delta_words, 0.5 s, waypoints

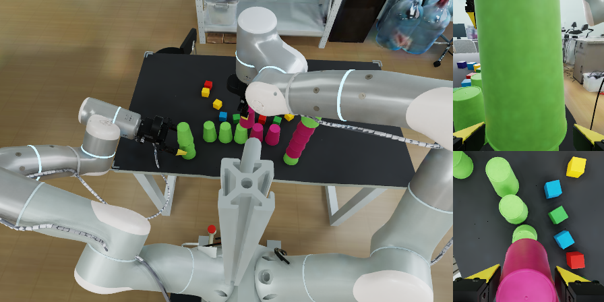R 76 780 624, -7 100 2, 39 1 92, 47. L -162 881 553, 93 34 -14, -15 -1 -99, 84. Camera 962, 0 86 51, 100 0 0

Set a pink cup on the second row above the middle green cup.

R right 10 down 22 away 2 close 7 L right 0 tipaway 0 open 1
